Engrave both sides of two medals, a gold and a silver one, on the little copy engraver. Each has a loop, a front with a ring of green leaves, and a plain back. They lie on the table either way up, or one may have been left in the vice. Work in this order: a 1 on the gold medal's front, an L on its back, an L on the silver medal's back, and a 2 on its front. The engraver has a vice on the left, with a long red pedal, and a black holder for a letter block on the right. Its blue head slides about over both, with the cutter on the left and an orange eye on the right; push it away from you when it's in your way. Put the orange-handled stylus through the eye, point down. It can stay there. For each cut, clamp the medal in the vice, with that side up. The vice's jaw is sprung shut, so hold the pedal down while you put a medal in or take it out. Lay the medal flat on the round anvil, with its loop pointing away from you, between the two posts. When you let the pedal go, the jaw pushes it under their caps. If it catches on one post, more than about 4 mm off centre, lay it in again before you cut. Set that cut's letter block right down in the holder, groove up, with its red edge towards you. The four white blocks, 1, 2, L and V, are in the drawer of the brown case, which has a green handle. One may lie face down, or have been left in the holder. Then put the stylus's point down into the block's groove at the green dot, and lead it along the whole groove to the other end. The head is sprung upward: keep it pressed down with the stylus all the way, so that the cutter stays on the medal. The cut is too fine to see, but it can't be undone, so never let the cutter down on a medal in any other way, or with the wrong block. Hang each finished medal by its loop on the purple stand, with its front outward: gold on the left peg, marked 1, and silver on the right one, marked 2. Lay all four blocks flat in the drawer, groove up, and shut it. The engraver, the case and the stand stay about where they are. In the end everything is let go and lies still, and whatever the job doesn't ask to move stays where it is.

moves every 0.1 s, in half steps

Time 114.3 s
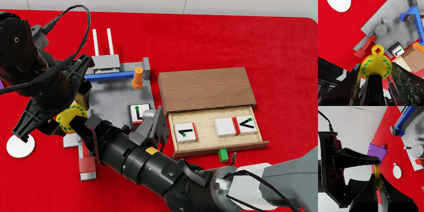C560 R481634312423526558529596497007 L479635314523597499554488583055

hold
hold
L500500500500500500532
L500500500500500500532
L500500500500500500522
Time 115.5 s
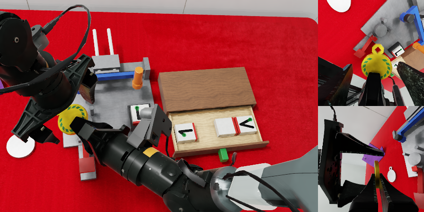C560 R482635312423526558545587519007 L479635314523597499555487583086

R500498500604468422494
R500496502606468422494
R500494504606468422494
R501494506606468422494
R501494506606468422494
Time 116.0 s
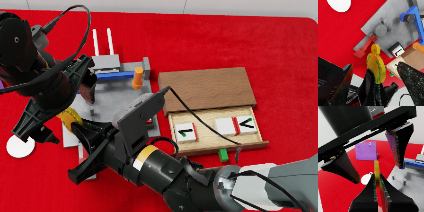C560 R482636311422527557562515577007 L479635314523597499555487583086

R502496504606468422494
R502494504606470422494
R502494504606470424494
R500494502606468424494
R500494502606468424494
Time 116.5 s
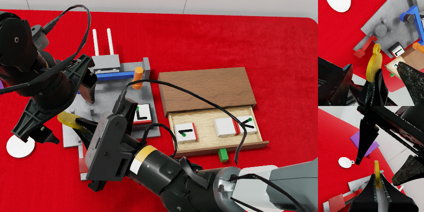C560 R483636312423528557523429567007 L479635314523597499555487583086

R498492502608468425494
R498490504608470425494
R498490504608470427494
R498494504571480451494
R498496504536492478494
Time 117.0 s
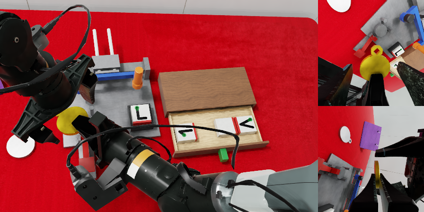C560 R483635312423528557471405507007 L479635314523597499555487583086

R498498504511498495494
R498500504
R500500504
hold
hold
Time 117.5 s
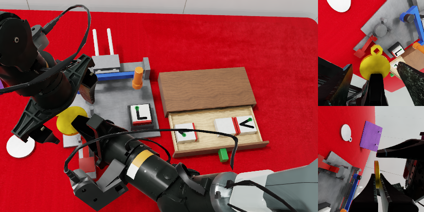C560 R482635312423528557469405504007 L479635314523597499555487583086

hold
hold
hold
hold
L505502494
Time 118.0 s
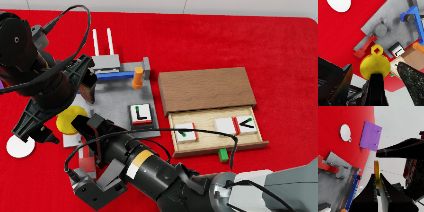C560 R482635312423527558470405505007 L479635314523597499555487583086

L509504491500504500500
L507506493
L505508494
L500508496500500500487
L500508496500500500487
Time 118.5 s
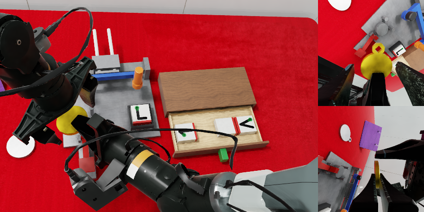C560 R482635312423527558470405505007 L480636313523597499555488583077

L502506498502500500493
L502504498
L504502500
hold
hold
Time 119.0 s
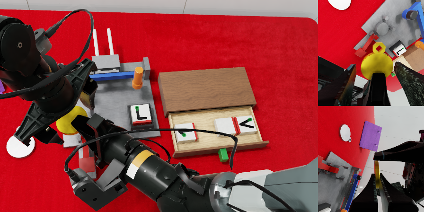C560 R482635312423527558470405505007 L480636313523597499555488582073

hold
L500502500500500500468
L498500500500500500468
L498500500500500500483
L498500500500500500487
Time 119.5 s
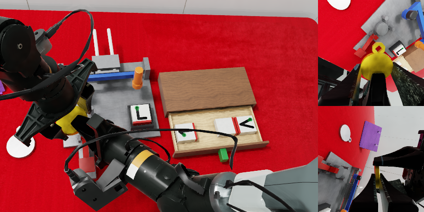C560 R482635312423527558470405504007 L480636313523597500555487582055

L500500500500500500487
L500500500500500500487
R500500500500500500519
R500500500500500500519
R500500500500502500513
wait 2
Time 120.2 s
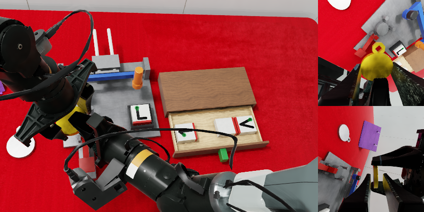C560 R482634312423526558471405504024 L480636313523597499555487582055

R502504500
R519496488500498498500
R537488474
R548494461488500499500 L487508511501510506490
R551506453478502500500 L476518522503522512490
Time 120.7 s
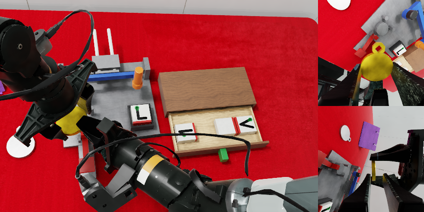C560 R487632309422527557471404506024 L480637314523597500557487581055

R530528463466508501500 L477528530504538517490
R509544471456512502500 L480536534506546521490
R496552478452516501500 L491540533506550521490
R490552481451518503500 L499542530506550521490
R486554484452518501475 L505542533508550519490
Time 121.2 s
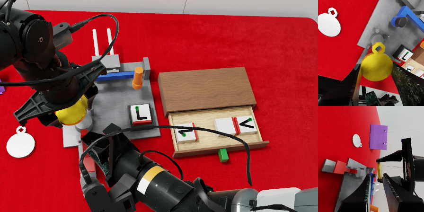C560 R488639304427540556476409534017 L478643321511599500579491561055

R485556486452516501475 L510542535512550519490
R487558491450518501490 L511544533512550519490
R490558495449520503500 L511546533512548519490
R490558495454518501500 L509550527510546517490
R492558495456516500500 L508556523508544517490
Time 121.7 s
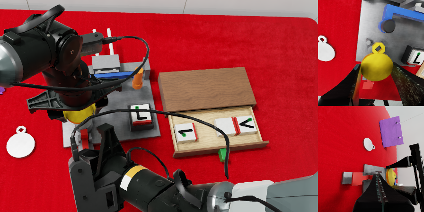C560 R484649303433555550484424563000 L480653326500600504595499532055

R493562493470510495500 L507554515507532511490
R495562493481506492500 L505548509505520507490
R497546494491502493500 L504534504504510502490
R499538492497500494500 L500522500
R499530490499498494500 L500512500
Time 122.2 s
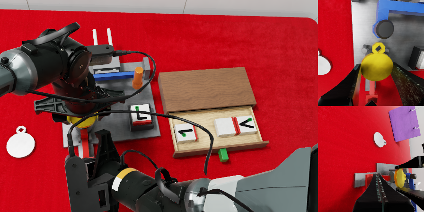C560 R484659302438563547484431571000 L481659327498600507597500522055

R499528492501498494500 L500508500
R499524492 L498508500
R501520494 L498508500
R503522492499498494500 L500506500
R505524490499498494500 L500504500
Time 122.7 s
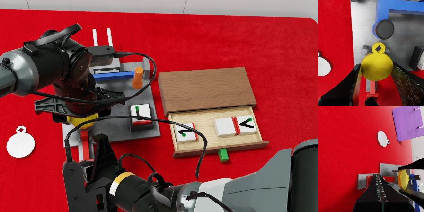C560 R483662302439563547483431570000 L481660327497600507598501521055

R505526490499496492500
R507528491497498492500
R507522493497498494500
R507518493499498494500
R505514492
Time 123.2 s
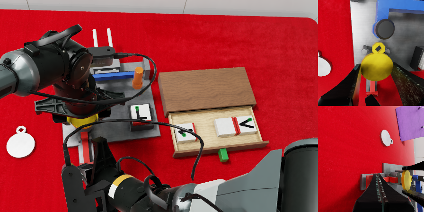C560 R483664301439564547481431570000 L481660327497600507598501521055

R507514493
R507512495
R507512495
R507512495
R505510494
R504508496
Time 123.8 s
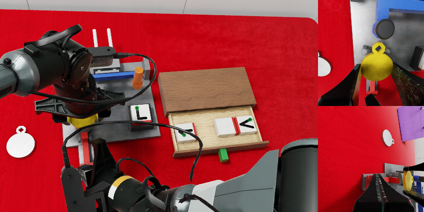C560 R483665301440564547480431569000 L481660327497600507598501521055

R504506496
R504504496
R504504496
R504504498
hold
hold
hold
L500500498
L500498496
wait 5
L500500498
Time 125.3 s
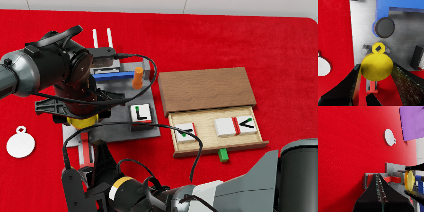C560 R484666300440566546479432570000 L481661327497600507598501520055

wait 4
L498508498498500502490
L496516496
L496522496496500504490
L496522496
L496524496494500503490
L496524496494500503490
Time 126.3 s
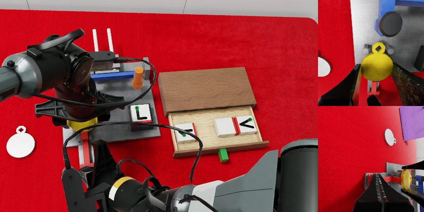C560 R484666300440566546479432570000 L481663326496600505598503520055

L496520496
L500514498
L502512500498500500490
L502510502
L504508504500500498490
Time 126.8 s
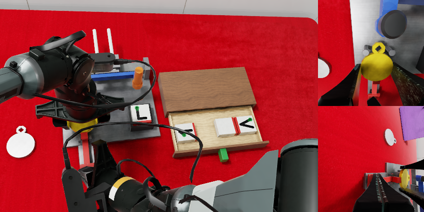C560 R484666300440566546479432570000 L481664326495600505598503520055

L504508504
L504508504
L500508500
L500508500
L500508500
L500508500
L500508500
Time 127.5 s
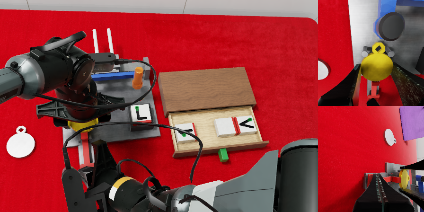C560 R484666300440566546479432570000 L481664327496600506598503520055

L500504500
hold
hold
hold
L502500500500498500520
L502500500500500500520
